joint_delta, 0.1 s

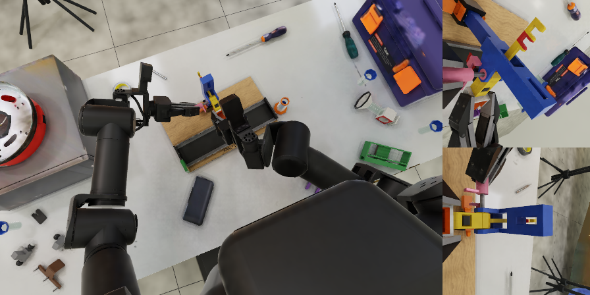R joints 3 -19 35 -124 -41 46 -49, 392 -41 154, 77 11 -63, 14 -99 0, 34. L joints -37 19 -34 -63 17 45 -80, 435 34 146, -24 -90 -36, -70 -10 71, 16. Camera 158 49 893, 18 -7 -98, -36 -93 0

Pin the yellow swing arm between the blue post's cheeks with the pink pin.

R500500500500500500500466 L497492498503499502504484
